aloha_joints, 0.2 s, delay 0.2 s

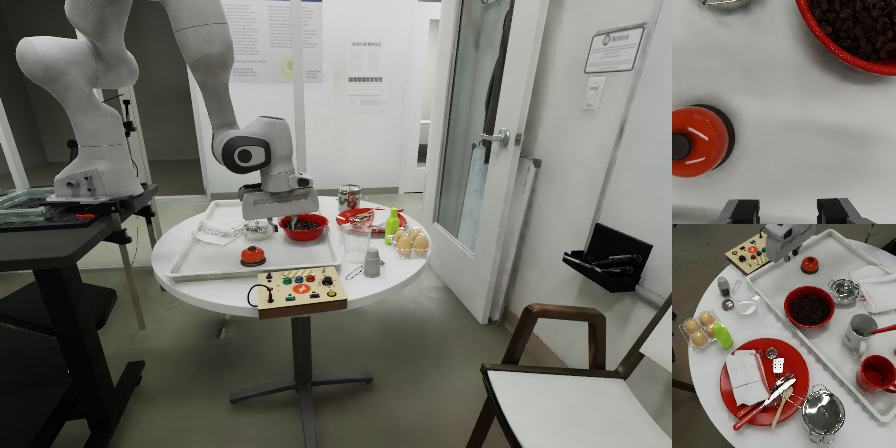R joints -39 45 11 -128 -48 171 -35, 462 -164 110, 4 0 -100, 99 10 4, 29. Camera 441 -1025 441, 18 92 -35, 98 -19 0
[-0.682, 0.785, 0.199, -2.229, -0.831, 2.979, -0.604, 0.37]

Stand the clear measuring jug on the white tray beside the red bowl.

[-0.741, 0.844, 0.315, -2.066, -0.756, 2.839, -0.744, 0.40]
